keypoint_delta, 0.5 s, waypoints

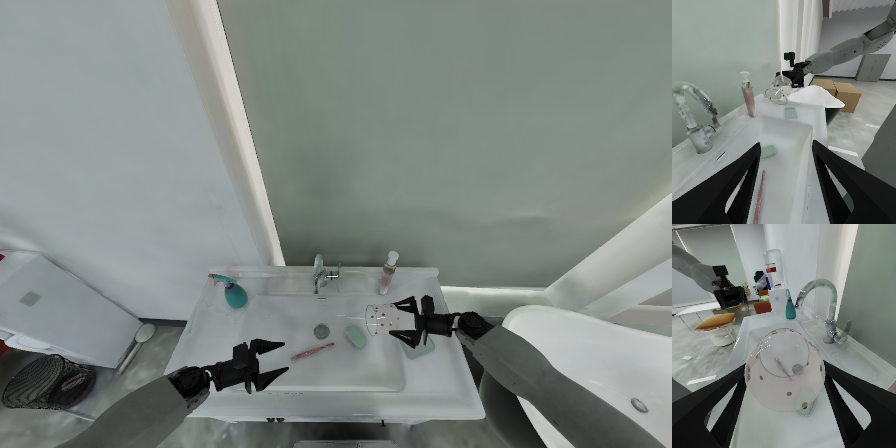R 181 683 278, -97 18 19, 21 11 97, 84. L -136 668 171, 95 10 30, 30 -1 -95, 59. Base. Camera 1039, 1 71 71, 100 -1 0

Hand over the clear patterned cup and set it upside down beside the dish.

R538488504518560529531564492 L489488485500518506490518512 B500500500
